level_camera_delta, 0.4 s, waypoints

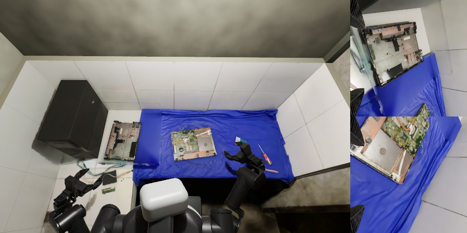R 371 1155 375, -37 65 66, 81 -12 57, 92. L -490 1102 197, 31 59 75, 92 2 -40, 92. Camera 1343, 0 88 47, 100 0 0

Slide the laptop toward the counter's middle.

R455546587502463471500
